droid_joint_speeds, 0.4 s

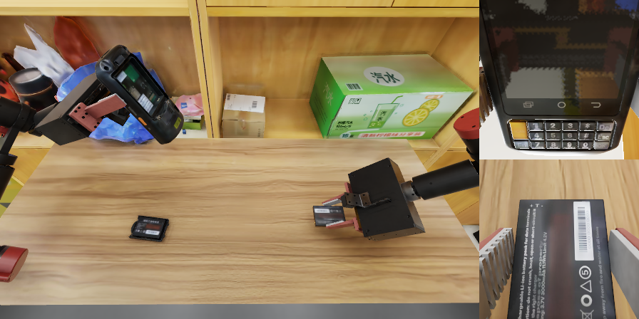R joints 38 71 -64 -114 30 -12 62, 351 -215 72, 11 61 -78, 99 -5 11, 48. L joints 39 69 -66 -79 -147 72 -110, 418 167 365, -21 -87 44, 98 -20 7, 69. Torso joints 417. Base. Head 0 50. Camera 108 -2 559, 64 0 -77, 0 -100 0

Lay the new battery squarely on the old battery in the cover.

[-0.63, 0.56, 0.81, 0.63, 0.83, 0.77, -0.78, 0.48, 0.00, 0.00, 0.00, 0.00, 0.00, 0.00, 0.00, 0.25, 0.000, 0.000, 0.000, 0.000, 0.00, 0.00]
